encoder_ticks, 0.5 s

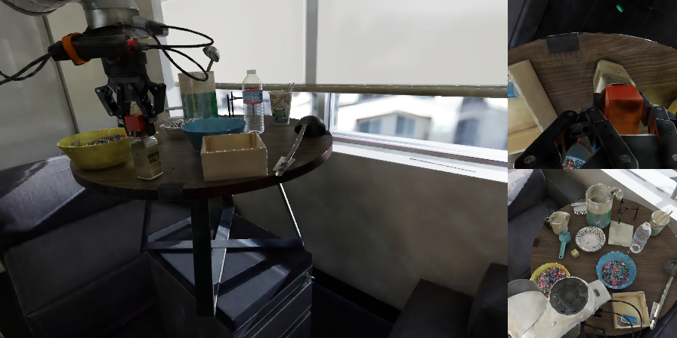R joints 6 -32 -17 -142 -9 115 -30, 394 -87 102, 5 2 -100, -42 91 0, 44. Camera 62 -611 229, 75 55 -36, 57 -82 -5
2113,1689,1859,433,1951,3355,1711,44

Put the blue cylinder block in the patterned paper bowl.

2113,1692,1860,437,1951,3347,1710,68
